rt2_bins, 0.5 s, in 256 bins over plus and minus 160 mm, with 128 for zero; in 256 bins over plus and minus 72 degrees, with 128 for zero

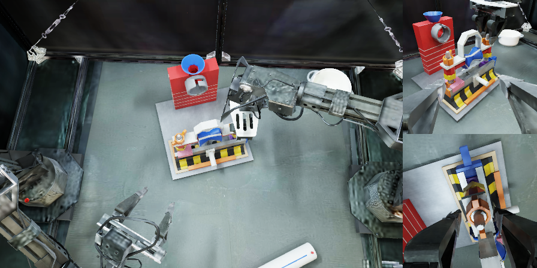R 153 -54 150, -2 -2 -100, -100 -4 2, 35. L -57 126 210, 89 -46 -7, -46 -89 4, 59. Camera -180 24 943, 36 2 -93, 5 -100 0

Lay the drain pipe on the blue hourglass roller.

0 123 129 168 130 127 134 99 128 128 128 128 128 128 0
